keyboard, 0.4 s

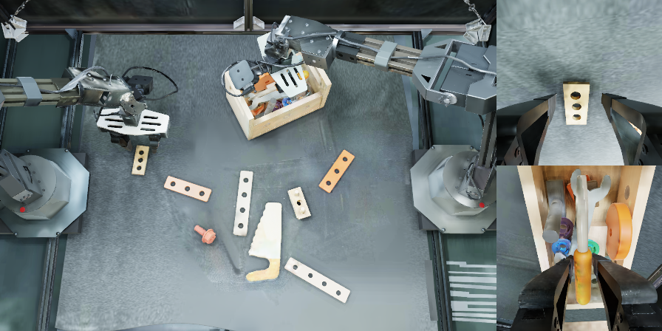R 71 936 470, 0 100 1, -43 -1 90, 19. L -251 1010 346, 0 99 -16, 100 -1 -9, 49. Camera 1034, 0 96 29, 100 0 0

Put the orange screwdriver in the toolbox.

R> f7 x19 L> f3 x1
